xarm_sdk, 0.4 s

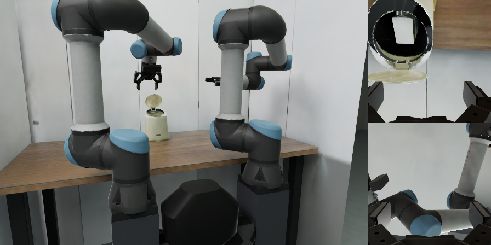R 340 -186 317, -8 100 3, -98 -7 -21, 85. L 574 85 279, 42 1 -91, -3 100 0, 85. Camera -734 327 330, 93 -32 -18, -33 -94 0
right.set_servo_cartesian([339.6, -185.9, 316.6, -80.9, 77.8, 13.5])
right.set_gripper_position(846)
left.set_servo_cartesian([574.3, 85.2, 279.3, -179.7, 24.8, -178.0])
left.set_gripper_position(848)

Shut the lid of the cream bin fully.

right.set_servo_cartesian([339.4, -186.1, 316.7, -80.4, 77.9, 14.0])
right.set_gripper_position(850)
left.set_servo_cartesian([601.4, 86.0, 274.9, -179.8, 24.7, -178.1])
left.set_gripper_position(850)
